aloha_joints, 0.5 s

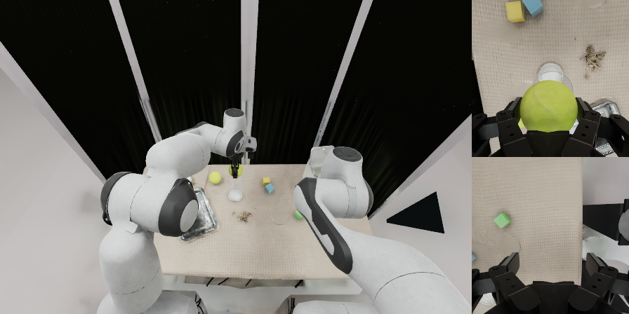R joints 0 -41 0 -155 1 112 45, 321 -244 295, -3 0 -100, -100 0 3, 85. L joints -2 17 -17 -107 6 123 23, 591 57 215, -1 0 -100, -100 0 1, 64. Camera -89 10 1057, 67 4 -74, 6 -100 -1
[-0.041, 0.301, -0.292, -1.871, 0.097, 2.154, 0.407, 0.75, 0.001, -0.718, 0.008, -2.698, 0.012, 1.957, 0.791, 1.00]

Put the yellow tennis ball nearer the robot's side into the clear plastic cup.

[-0.045, 0.322, -0.284, -1.923, 0.109, 2.229, 0.399, 0.47, 0.001, -0.718, 0.008, -2.698, 0.012, 1.957, 0.791, 1.00]
